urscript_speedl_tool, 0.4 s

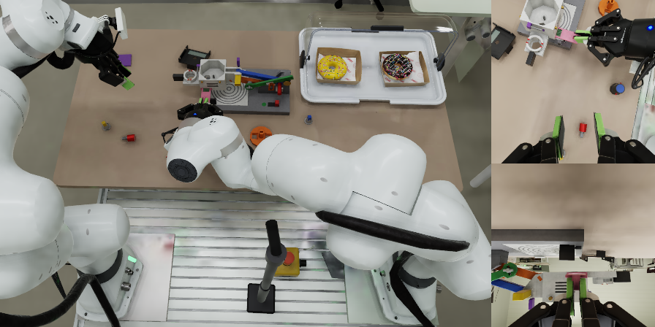R -126 964 637, 5 52 86, -100 2 4, 10. L -311 822 618, 45 89 -2, 30 -17 -94, 41. Camera 1051, 0 91 42, 100 0 0

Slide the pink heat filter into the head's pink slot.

speedl(in_tool([-0.014, 0.000, 0.024, 0.00, 0.00, 0.00]), a=5) # right
rq_move(255) # right
speedl(in_tool([0.000, 0.000, 0.000, 0.00, 0.00, 0.00]), a=5) # left
rq_move(136) # left
